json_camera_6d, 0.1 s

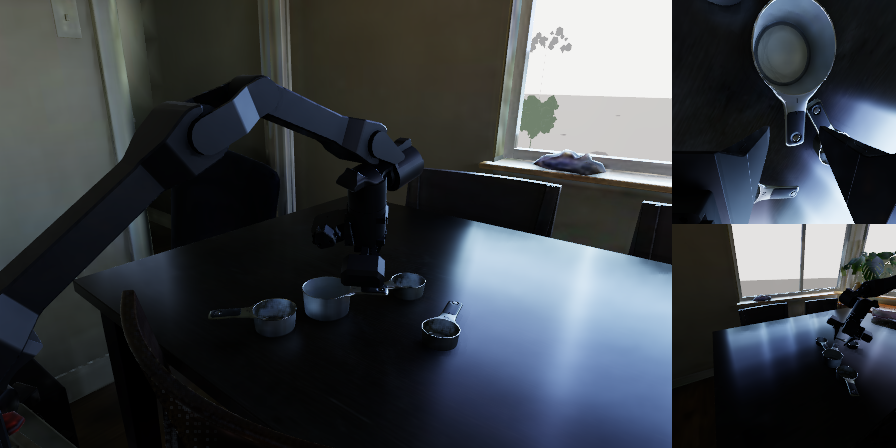R 52 85 754, 4 81 59, 13 -59 80, 46. Camera 405, 0 -95 -32
{"arm": {"position": [0.052, 0.085, 0.754], "rotation": [-0.991, -0.046, 0.125, 0.129, -0.590, 0.797], "gripper": 0.046}}

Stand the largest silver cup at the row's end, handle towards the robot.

{"arm": {"position": [0.053, 0.084, 0.756], "rotation": [-0.992, -0.042, 0.121, 0.122, -0.595, 0.794], "gripper": 0.046}}
